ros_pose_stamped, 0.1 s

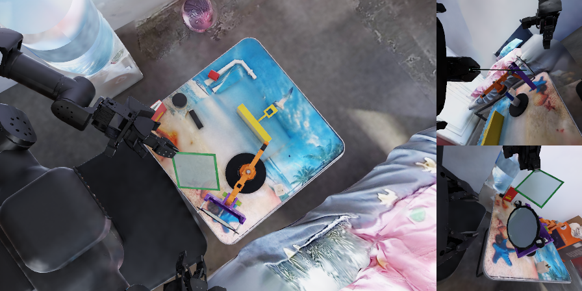R 127 -247 149, 50 71 -49, 37 -69 -62, 59. L 285 30 292, 35 -89 -30, 60 46 -66, 3. Camera 313 -153 1497, 7 9 -99, 78 -62 0
right_pose: {position: {x: 0.1266, y: -0.2466, z: 0.1494}, orientation: {x: -0.862, y: -0.072, z: -0.321, w: 0.387}}
right_gripper: {position: 0.0588}
left_pose: {position: {x: 0.2853, y: 0.0297, z: 0.2915}, orientation: {x: 0.173, y: 0.787, z: -0.492, w: 0.330}}
left_gripper: {position: 0.0028}

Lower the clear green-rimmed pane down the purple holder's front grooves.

right_pose: {position: {x: 0.1266, y: -0.2464, z: 0.1496}, orientation: {x: -0.861, y: -0.073, z: -0.320, w: 0.387}}
right_gripper: {position: 0.0599}
left_pose: {position: {x: 0.2877, y: 0.0189, z: 0.3048}, orientation: {x: 0.196, y: 0.786, z: -0.481, w: 0.335}}
left_gripper: {position: 0.0000}
